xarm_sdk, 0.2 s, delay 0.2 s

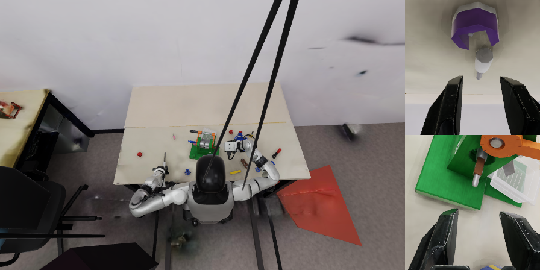R 288 -96 136, 25 63 -74, 92 9 39, 36. L 197 287 42, 65 3 -76, -6 100 0, 31. Camera -179 24 1119, 49 2 -87, 1 -100 -1
right.set_servo_cartesian([288.1, -96.1, 135.7, 152.5, -33.5, 111.7])
right.set_gripper_position(370)
left.set_servo_cartesian([197.2, 286.9, 41.9, -179.7, 40.9, -176.6])
left.set_gripper_position(317)

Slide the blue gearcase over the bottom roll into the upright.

right.set_servo_cartesian([289.4, -133.9, 126.1, 152.4, -18.2, 123.2])
right.set_gripper_position(374)
left.set_servo_cartesian([197.2, 286.8, 41.9, -179.6, 40.9, -176.5])
left.set_gripper_position(309)
